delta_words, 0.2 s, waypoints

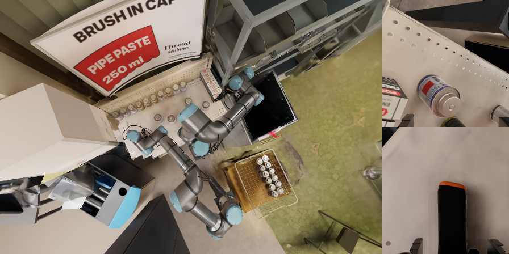R -410 1307 118, -11 99 4, 43 1 90, 71. L 198 1172 413, -52 82 -25, -50 -53 -68, 88. Camera 1365, -1 99 16, 100 1 0

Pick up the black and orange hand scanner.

R left 4 down 12 near 1 tipright 1 close 1 L right 0
